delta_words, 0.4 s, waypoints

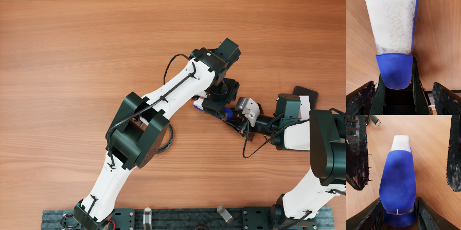R 157 874 288, -79 46 40, 45 1 89, 34. L 146 832 301, 42 89 -19, 45 -2 89, 62. Camera 888, -2 95 32, 100 2 0

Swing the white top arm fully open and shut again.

R tipaway 0 close 34 L left 4 down 15 near 7 tipnear 1 tipleft 2 close 12
